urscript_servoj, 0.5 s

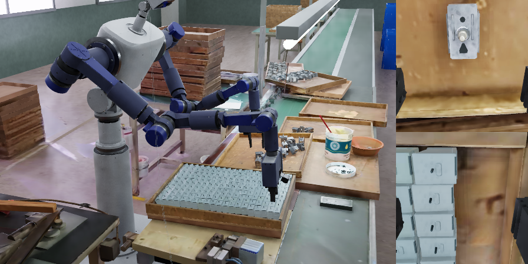R joints -11 98 96 -49 -9 92 -3, 773 -243 146, 11 1 -99, 6 -100 0, 47. L joints 20 120 -82 -73 20 113 -107, 592 206 137, 11 -1 -99, 99 0 11, 49. Base. Head 0 58. Camera 1048 -1616 876, -35 87 -34, 93 38 0
servoj([-0.1991, 1.7098, 1.6686, -0.8472, -0.1604, 1.6051, -0.0445]) # right
rq_move(109) # right
servoj([0.3493, 2.0929, -1.4240, -1.2795, 0.3466, 1.9777, -1.8671]) # left
rq_move(101) # left
set_base([0.000, 0.000, 0.0000])
set_head([-0.0006, 1.0115])

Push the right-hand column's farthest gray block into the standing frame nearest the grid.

servoj([-0.3283, 1.7208, 1.6268, -1.0148, -0.1463, 1.5033, -0.0369]) # right
rq_move(225) # right
servoj([0.3504, 2.0923, -1.4241, -1.2776, 0.3467, 1.9754, -1.8671]) # left
rq_move(129) # left
set_base([0.000, 0.000, 0.0001])
